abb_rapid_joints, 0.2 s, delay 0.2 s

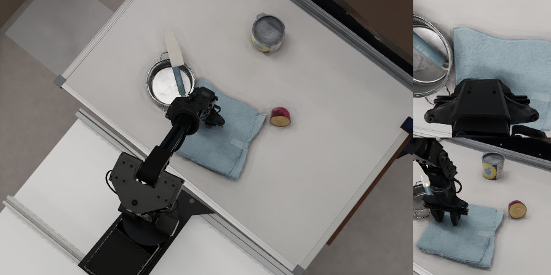R joints 13 1 47 2 39 -5, 216 47 21, 2 0 -100, 25 -97 1, 31. Camera 17 -121 1387, 13 10 -99, 61 -79 0
MoveAbsJ [12.7,0.9,47.4,1.8,39.4,-4.6], vmax, fine, tool0;
g_MoveTo 30.7;

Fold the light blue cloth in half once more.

MoveAbsJ [8.9,-1.0,48.9,2.1,40.2,-8.4], vmax, fine, tool0;
g_MoveTo 30.5;
